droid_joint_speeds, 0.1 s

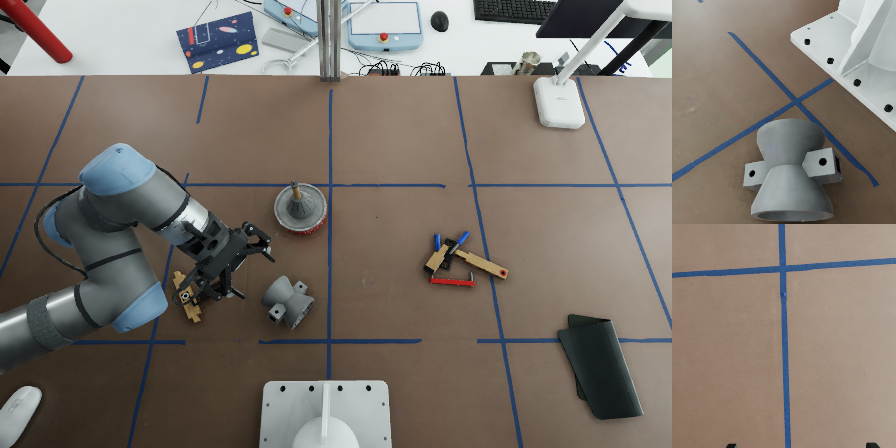R joints 92 -102 100 -87 139 1, 400 -827 210, 3 9 -100, -5 -99 -9, 88. L joints -35 -114 -94 -129 -141 46, 327 139 111, -34 -44 -83, -79 61 0, 88. Camera 227 -15 696, 35 -1 -94, -1 -100 1

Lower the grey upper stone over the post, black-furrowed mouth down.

[0.00, 0.00, 0.00, 0.00, 0.00, 0.00, 0.00, 0.13, -0.08, 0.32, -0.29, 0.12, -0.08, 0.00]
